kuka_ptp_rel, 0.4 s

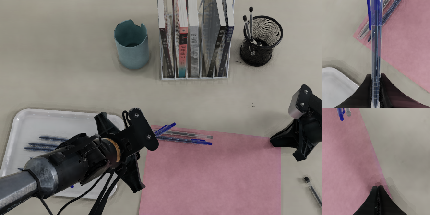R joints -18 119 -54 49 61 -110, 291 -242 15, -4 69 -72, 80 -41 -43, 0. L joints -44 92 -40 10 17 11, 252 76 69, 35 -25 -90, -85 -49 -20, 7. Camera 3 -4 853, 40 2 -92, 1 -100 -2

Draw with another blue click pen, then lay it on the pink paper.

L: PTP_REL {A1 -3.60, A2 5.75, A3 -2.16, A4 5.54, A5 -11.89, A6 -7.76}
L: GRIP(0.0)
